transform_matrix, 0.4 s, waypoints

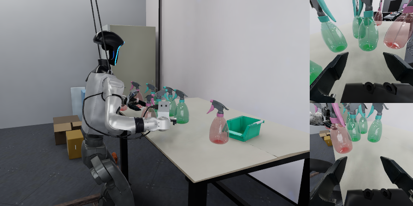R 230 -170 78, 51 82 -25, 85 -52 0, 82. L 262 167 68, 57 -79 -22, -82 -57 -8, 82. Camera -276 -1116 409, 42 88 -22, 90 -43 0
right matrix: 0.132 0.852 0.506 0.230 0.216 -0.523 0.825 -0.170 0.967 0.000 -0.253 0.078; gripper: 0.082
left matrix: 0.065 -0.820 0.569 0.262 -0.223 -0.568 -0.792 0.167 0.973 -0.076 -0.220 0.068; gripper: 0.082

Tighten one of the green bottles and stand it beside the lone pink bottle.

left matrix: 0.085 -0.950 0.300 0.293 -0.210 -0.311 -0.927 0.128 0.974 0.016 -0.226 0.080
